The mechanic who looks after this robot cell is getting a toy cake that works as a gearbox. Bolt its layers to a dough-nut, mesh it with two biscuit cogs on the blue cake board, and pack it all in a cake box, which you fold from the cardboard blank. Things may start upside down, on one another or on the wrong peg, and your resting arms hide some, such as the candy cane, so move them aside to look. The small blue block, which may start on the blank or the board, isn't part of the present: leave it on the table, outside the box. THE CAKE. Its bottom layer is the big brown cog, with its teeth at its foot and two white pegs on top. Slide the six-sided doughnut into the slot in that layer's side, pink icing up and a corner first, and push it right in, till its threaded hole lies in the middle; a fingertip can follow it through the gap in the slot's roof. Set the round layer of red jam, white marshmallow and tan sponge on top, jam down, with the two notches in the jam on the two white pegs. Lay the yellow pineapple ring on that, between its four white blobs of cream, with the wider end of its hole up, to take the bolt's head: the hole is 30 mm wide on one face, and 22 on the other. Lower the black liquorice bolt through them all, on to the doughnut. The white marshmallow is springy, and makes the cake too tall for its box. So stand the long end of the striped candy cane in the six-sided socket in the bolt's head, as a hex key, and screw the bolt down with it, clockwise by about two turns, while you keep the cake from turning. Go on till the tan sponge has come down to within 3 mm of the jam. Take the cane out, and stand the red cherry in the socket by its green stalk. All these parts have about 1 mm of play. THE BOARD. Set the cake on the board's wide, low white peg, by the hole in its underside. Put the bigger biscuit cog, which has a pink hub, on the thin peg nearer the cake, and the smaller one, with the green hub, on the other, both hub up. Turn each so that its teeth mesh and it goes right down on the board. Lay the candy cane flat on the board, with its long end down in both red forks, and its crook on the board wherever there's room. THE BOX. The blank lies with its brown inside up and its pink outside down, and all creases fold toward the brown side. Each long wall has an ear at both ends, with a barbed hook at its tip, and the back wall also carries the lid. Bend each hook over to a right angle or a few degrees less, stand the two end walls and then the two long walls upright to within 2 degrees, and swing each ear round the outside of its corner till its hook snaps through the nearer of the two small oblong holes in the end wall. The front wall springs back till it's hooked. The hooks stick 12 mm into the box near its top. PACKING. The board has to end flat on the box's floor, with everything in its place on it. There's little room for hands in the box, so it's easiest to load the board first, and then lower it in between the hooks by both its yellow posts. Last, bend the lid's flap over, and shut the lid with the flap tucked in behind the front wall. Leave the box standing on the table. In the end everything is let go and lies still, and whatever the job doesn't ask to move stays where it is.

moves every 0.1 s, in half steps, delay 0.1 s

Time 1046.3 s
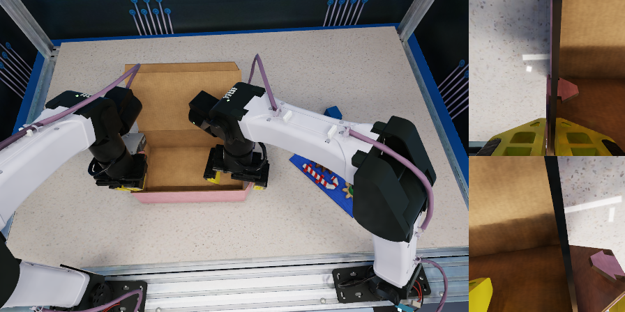C565 R497659305497598481599501486079 L439657302501599484600500503005

R498488496504480498500 L500506492
R496490498504486498500 L502506492
R496490500506490498500 L502508492
R496490500506492498500 L500508492
R496490500506494498500 L500506492
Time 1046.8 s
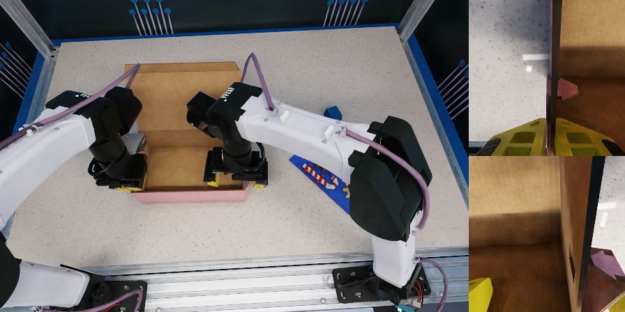C565 R497658304498598480600501495079 L439657302501599484600500503005

R496490500506494498500 L502506492
R496490500506494498500 L502508492
R504488502506490498460 L500506492
R512488503506488498460 L500508492
R516486503504488500460 L500508492
R516486503504490502460 L500508492
